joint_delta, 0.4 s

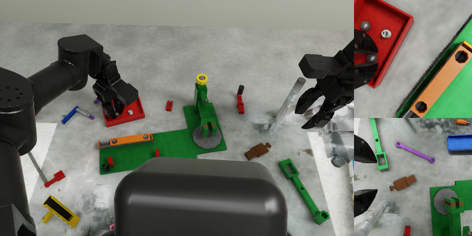R joints -91 -72 84 -106 -15 25 86, 441 -311 211, -4 25 -97, 99 16 0, 44. L joints -86 31 -105 -47 -1 -22 -69, 576 260 30, -1 0 -100, -77 64 1, 17. Camera -20 18 833, 59 2 -81, 4 -100 0

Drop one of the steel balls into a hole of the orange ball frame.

R500500500500500500500501 L466526509447512519468490
